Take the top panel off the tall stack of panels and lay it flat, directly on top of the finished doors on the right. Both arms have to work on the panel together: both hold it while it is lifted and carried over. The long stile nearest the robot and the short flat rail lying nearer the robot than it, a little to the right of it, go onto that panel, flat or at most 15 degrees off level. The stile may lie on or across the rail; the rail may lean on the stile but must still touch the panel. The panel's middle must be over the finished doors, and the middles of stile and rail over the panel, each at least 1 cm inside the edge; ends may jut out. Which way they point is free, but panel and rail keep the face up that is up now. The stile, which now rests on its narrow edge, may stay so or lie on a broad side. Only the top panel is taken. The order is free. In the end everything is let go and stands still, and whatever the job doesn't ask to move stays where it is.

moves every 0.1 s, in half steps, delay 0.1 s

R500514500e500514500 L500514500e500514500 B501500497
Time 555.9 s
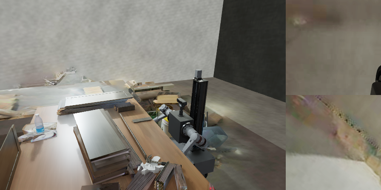C521 R482848791478597491415485551078e516846837 L529844594500600500464500593078e571837608 E500502

R500500500500500500500 L500500500500500500500 B500500500
R500500500 L500500500500500500500
R495504496 L498506499
L501508503
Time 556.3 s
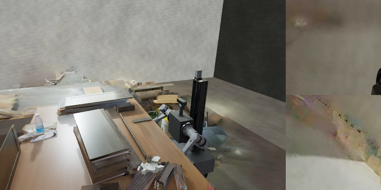C521 R482849791478597490416486552078e517846837 L528844593499600499463500593078e572837608 E500502

L505510504
L505500504
L503496503
R501514498e502514501 L503516503e499514502
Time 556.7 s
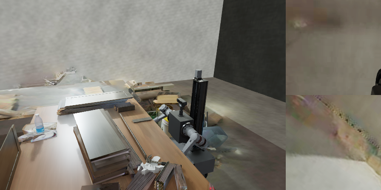C521 R482849791478597490416486552078e518847837 L528844593499600499463500593078e572838608 E500502

R501528498e502528501 L502530501e499528502
R502520501e492522499 L504526501e496526499
R500512500e492516499 L505520504e498520499
R502506501e492508499 L505514504e497514501
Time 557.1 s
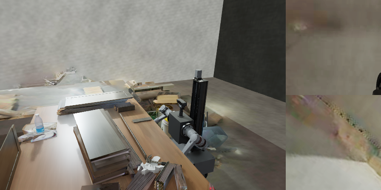C521 R482853792478597491416486552078e519850838 L527846593498600499463500593078e571839608 E500502

R500506500e490510499 L505514504e497514501
R501504498e488510498 L505514504e496516499
R501504498e485510499 L505516504e496516499
R500506500e485512499 L506516502e494518498
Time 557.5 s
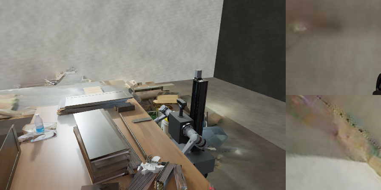C521 R482854792478597491416486552078e519851838 L527847593497600499463500593078e571840608 E500502

R500506500e484512499 L506514502e492518499
R496508499e494510500 L503516503e499516502
R501506498e498508499 L505514504e502512501
R503506499e496508499 L505514504e501512503
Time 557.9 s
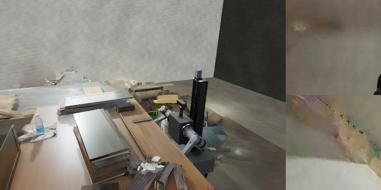C521 R482855791478597490416486552078e518852837 L527848593497600499464500593078e571841608 E500502

R500506500e494508500 L505516504e499514502
R500506500e492508499 L505516504e500514500
R501506498e490510499 L506516502e498514499
R501504498e488510498 L506514502e496514501
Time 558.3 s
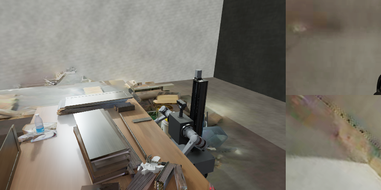C521 R482856791478597491416486552078e519852838 L527848593497600499463500593078e571842608 E500502

R500506500e485510499 L505514504e494516500
R500504500e485510499 L505512504e494514498
Re482508498 L505510504e494514498
Re482508498 L505510504e494514498
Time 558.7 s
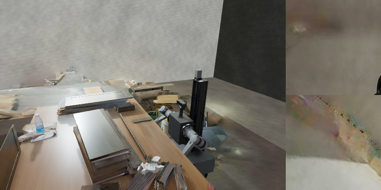C521 R482857792478597491415486552078e519853838 L527849593497600499463500593078e572842608 E500502

Re496506501 L503512503e499510502
Re497500501 L504504501e499502502
R500496500
R500496500
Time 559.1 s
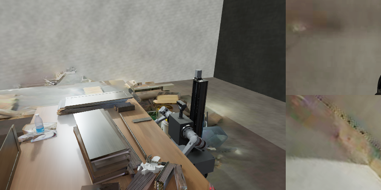C521 R482857791478597490416486552078e518854837 L527851593498600499464500593078e571844608 E500502

hold
hold
hold
hold
R504506499494502498460 L492506493501504504460
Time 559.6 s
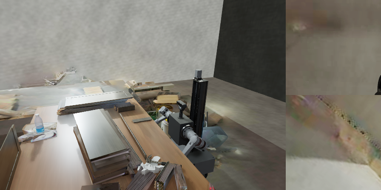C521 R482857791478597490415486551078e518854837 L527851593498600499464500593078e571844608 E500502

R507512498489506494460 L483510488503506510460
R513524500481512487463 L474520476504512520463
R516530501474514483482 L467528466506518527482
R525534506467518478500 L470532458508522532500
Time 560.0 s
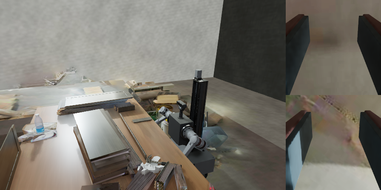C521 R484861791484596479419500558030e526859839 L521854589483599503474492596030e578848605 E500502

R530536510462522474500 L471532456508526539500
R537530517462522474500 L490530456508524539500
R541522522462522474500 L505526460511524537500e566544505
R546512526460522474500e576528507 L526520469510524539500e564544517
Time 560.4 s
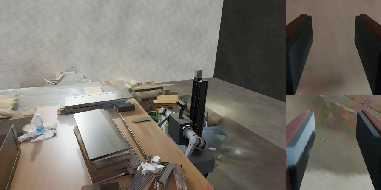C521 R491866794496588453432532566030e542866839 L517859580456588517500482598030e592856602 E500502

R549504529460522474500e573524504 L540514476510524539500
R550494532462522474500 L561508487511524537500
R553484531462522474500 L580498495511524537500
R550474528462522474500 L595490507509524537500
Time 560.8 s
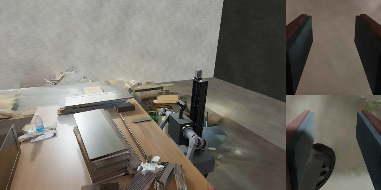C521 R501865800502573431450560562030e554871839 L526860578439572532524478595030e604864606 E500502

R547466529463522477500 L604482516508522539500e542524531
R542460527465520480500 L611476527509520537500e530518531
R538456526465520478500 L612468538509520535500
R531452526467518480500 L612462544508520532500
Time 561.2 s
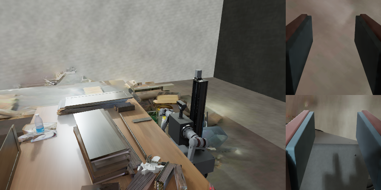C521 R511857806501551414472583549030e560873834 L549855584428550549548483586030e614868611 E500502

R525450525470516483500 L611460546509518530500
R519450525472516482500e507502504 L608456549507518530500
R515448524472516482500e515502511 L607454553506518527500e520506509
R511456523475514485500 L591458548505516523500e523506508
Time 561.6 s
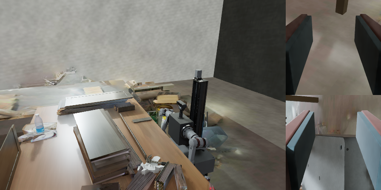C521 R517845811495529404491595530030e560873831 L574845596429529564565492576030e621871614 E500502

R507462522479512488500 L578460544505512523500
R506474515486508491500 L557474532503508516500
R503484510491504495500 L536486519502506507500
R501492504 L516494510
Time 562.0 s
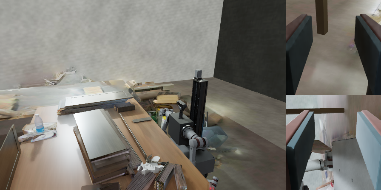C521 R519838815490516402501599516030e562873833 L589837605432516571572500569030e628872616 E500502

hold
hold
hold
R502488501e502486501 L500488500e499488502
R500472500e502472501 L500474500e499474502
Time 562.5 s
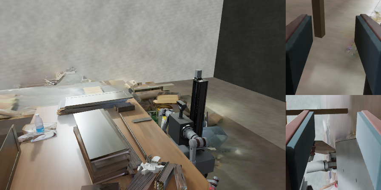C521 R519837815489516402501599516030e562872833 L590836605432516571572500569030e629872616 E500502

R500464500e500466500 L500464500e500466500
R500466500e500466500 L500464500e500466500
R500466500e500464500 L500466500e499466502
R500464500e500464500 L500466500e499464502
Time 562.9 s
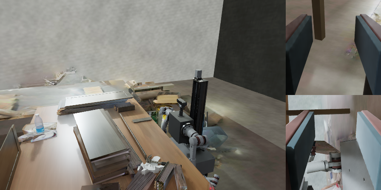C521 R519830815489515402502599515030e562865833 L590829605432516571572500569030e629865616 E500502

R500464500e500464500 L500464500e500466500
R500466500e500466500 L500464500e500466500
R500466500e500466500 L500466500e499466502
R500464500e500464500 L500466500e499466502
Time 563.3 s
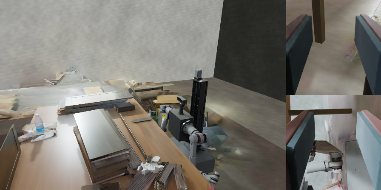C521 R519824815489515402502599515030e562859833 L590823605432516571572500569030e629858616 E500502

R500464500e500464500 L500464500e499466502
R500464500e500464500 L500464500e500466500
R500464500e500466500 L500466500e499466502
R500466500e500466500 L500466500e499466502
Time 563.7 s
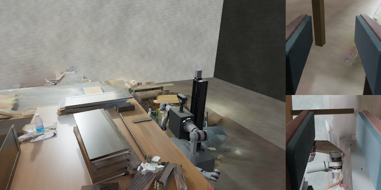C521 R519816815489515402502599515030e562852833 L590816605432516571572500569030e629851616 E500502

R500466500e500466500 L500464500e500466500
R500464500e500464500 L500464500e500466500
R500466500e500464500 L500466500e499464502
R500466500e500464500 L500466500e499466502
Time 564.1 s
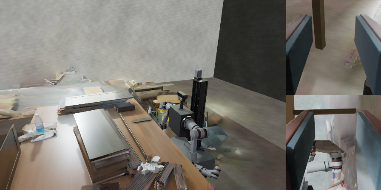C521 R519809815489515402501599515030e562845833 L590809605432516571572500569030e629845616 E500502

R500464500e500466500 L500464500e500466500
R500464500e500466500 L500464500e500466500
R500466500e500464500 L500466500e499466502
R500466500e500464500 L500466500e499464502
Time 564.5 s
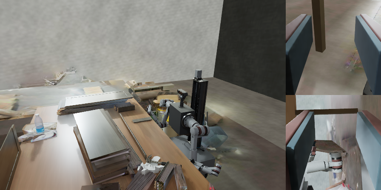C521 R519802815489515402501599515030e562837833 L590801605432516571572500569030e629837616 E500502

R500464500e500464500 L500464500e500466500
R500464500e500466500 L500464500e500466500
R500466500e500466500 L500466500e500466500
R500466500e500464500 L500466500e499466502
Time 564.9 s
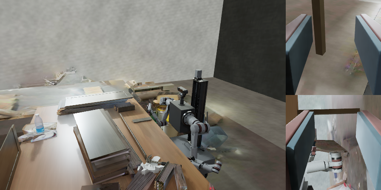C521 R519796815489515402502599515030e562831833 L590795605432516571572500569030e629830616 E500502

R500464500e500464500 L500464500e499464502
R500464500e500464500 L500464500e500464500
R500466500e500466500 L500466500e500466500
R500466500e500466500 L500466500e500466500
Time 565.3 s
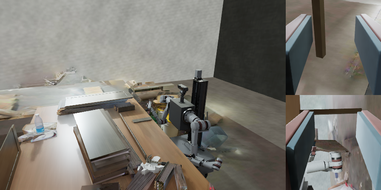C521 R519788815489515402502599515030e562824833 L590788605432516571572500569030e629823616 E500502

R500464500e500466500 L500464500e500466500
R500478500e500478500 L500476500e500478500
R500492500e500492500 L500492500e500492500
Re500498500 Le499498502
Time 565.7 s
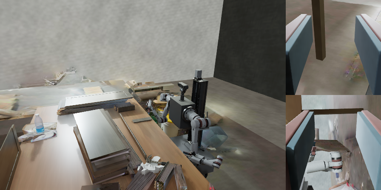C521 R519783815489515402502599515030e562819833 L590783605432516571572500569030e629818616 E500502

Re501498498 Le499498502
Re501498498 Le499498502
Re501498498 Le501498503
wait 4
R500486500e502486501 L501484498e500486500
R500472500e502472501 L500472500e500472500
R500464500e500464500 L500466500e499466502
R500464500e500464500 L500464500e499464502
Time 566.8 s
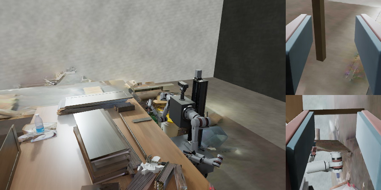C521 R518780815489515402502599515030e562816833 L590779605432516571572500569030e629815616 E500502

R500466500e500464500 L500464500e499466502
R500466500e500466500 L500466500e499466502
R500464500e500466500 L500466500e499466502
R500464500e500466500 L500464500e499466502
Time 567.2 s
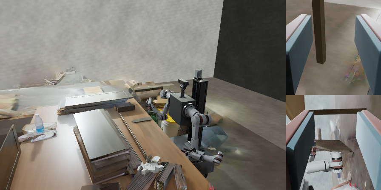C521 R518772815489515402502599515030e562808833 L590771605432516571572500569030e629807616 E500502

R500466500e500466500 L500464500e499466502
R502466501e500466500 L500464500e499466502
R500464500e500464500 L500466500e501466503
R500464500e500464500 L500466500e501466503
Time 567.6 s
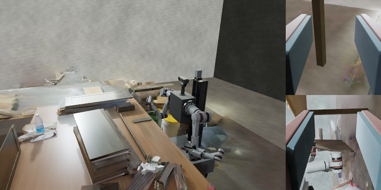C521 R519766815489515402502599515030e562802833 L590765605432516571572500569030e629801616 E500502

R500466500e500466500 L500464500e499466502
R500466500e500466500 L500464500e499466502
R500464500e500464500 L500466500e499466502
R500464500e500464500 L500466500e499466502
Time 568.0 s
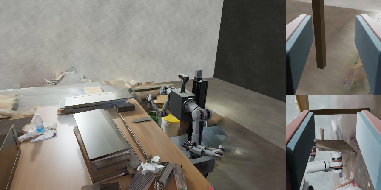C521 R519759815489515402502599515030e562795833 L590758605432516571572500569030e629794616 E500502

R500466500e500466500 L500464500e499466502
R500466500e500466500 L500464500e500466500
R500464500e500466500 L500466500e499466502
R500464500e500464500 L500466500e499466502
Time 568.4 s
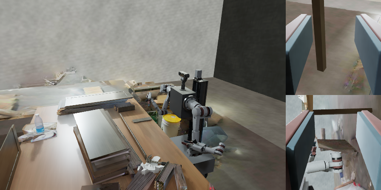C521 R519752815489515402502599515030e562788833 L590751605432516571572500569030e629787616 E500502

R500466500e500464500 L500464500e499466502
R500466500e500466500 L500464500e499466502
R500464500e499466502 L500466500e499466502
R500464500e499466502 L500466500e499466502
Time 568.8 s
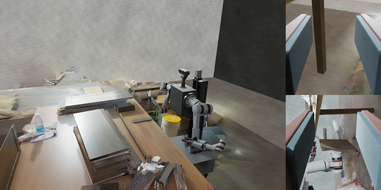C521 R519745815489515402502599515030e562781833 L590744605432516571572500569030e629780616 E500502

R500466500e500464500 L500464500e499466502
R500466500e500464500 L500464500e499466502
R500464500e500464500 L500464500e501466503
R499464502e499464502 L500466500e501466503
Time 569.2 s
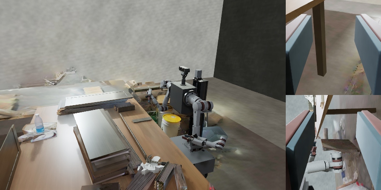C521 R519738815489515402502599515030e562774833 L590737605432516571572500569030e629773616 E500502

R499466502e499466502 L500466500e499466502
R500466500e500466500 L500464500e499466502
R500464500e500466500 L500464500e499466502
R500464500e500466500 L500466500e499466502
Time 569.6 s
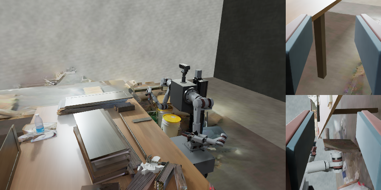C521 R519731815489515402502599515030e562767833 L590730605432516571572500569030e629766616 E500502

R500466500e500466500 L500466500e499466502
R500466500e500466500 L500464500e499466502
R500466500e500464500 L500464500e499466502
R500464500e500464500 L500466500e499466502
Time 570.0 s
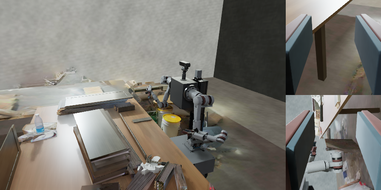C521 R519723815489515402502599515030e562759833 L590722605432516571572500569030e629758616 E500502

R500464500e500464500 L500466500e499466502
R500466500e500466500 L500464500e499466502
R500466500e500466500 L500464500e499466502
R500464500e500466500 L500466500e499466502
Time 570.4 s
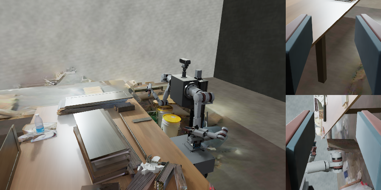C521 R519717815489515402502599515030e562753833 L590716605432516571572500569030e629752616 E500502

R500464500e500464500 L500466500e499466502
R500466500e500464500 L500464500e499466502
R500466500e500466500 L500464500e501466503
R500464500e500466500 L500464500e499466502
